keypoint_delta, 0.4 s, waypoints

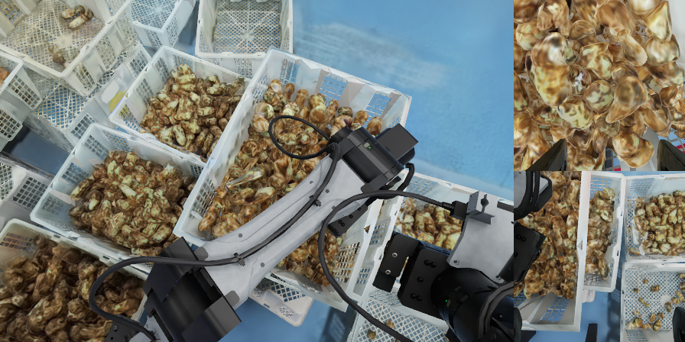R 220 432 42, 16 88 44, 94 0 -34, 98. L 121 599 154, -4 100 5, 67 6 -74, 57. Camera 1119, 1 93 36, 100 -1 0

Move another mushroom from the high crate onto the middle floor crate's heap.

R500500500 L505560495506496481500505488
